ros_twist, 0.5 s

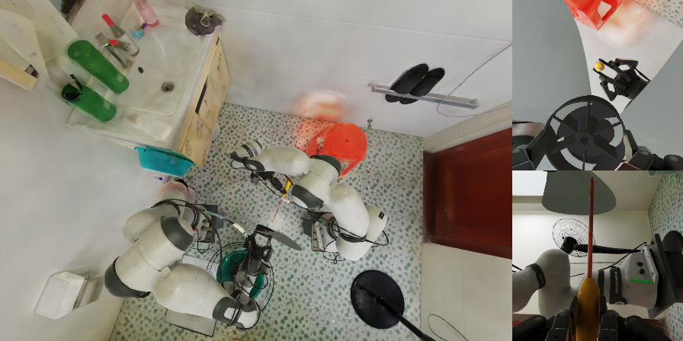R 166 -111 630, -71 -70 2, -2 0 -100, 26. L -41 -10 704, 94 -34 -2, 28 80 -53, 83. Camera 66 -2 1543, 23 5 -97, 6 -100 -4

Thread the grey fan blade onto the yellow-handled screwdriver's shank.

right_twist: {linear: {x: 0.000, y: 0.000, z: 0.000}, angular: {x: 0.00, y: 0.00, z: 0.00}}
right_gripper: {position: 0.008}
left_twist: {linear: {x: -0.001, y: -0.041, z: -0.109}, angular: {x: 0.00, y: 0.00, z: 0.00}}
left_gripper: {position: 0.070}
